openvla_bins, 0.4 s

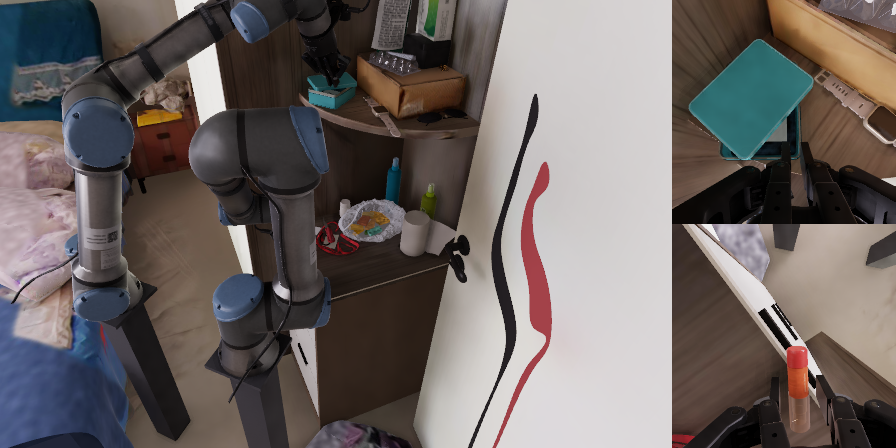R -126 102 1381, 0 78 62, -98 -11 15, 33. L -7 -368 1121, 23 43 87, 86 33 -39, 11. Camera 957, 0 -78 -62

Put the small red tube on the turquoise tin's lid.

128 128 128 128 127 127 0 52 128 106 128 129 129 30
